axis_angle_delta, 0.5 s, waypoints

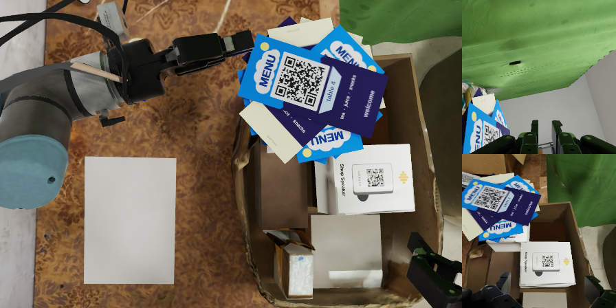R 379 -282 429, 49 1 -87, -3 -100 -2, 88. L 632 -31 415, 27 -96 4, -20 -2 98, 19. Camera 444 1 859, 9 -4 -99, 0 -100 4

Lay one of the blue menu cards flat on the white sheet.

left position: 3.8 2.3 -10.4; rotation: -0.16 0.64 0.75 18.9; gripper: 1.9
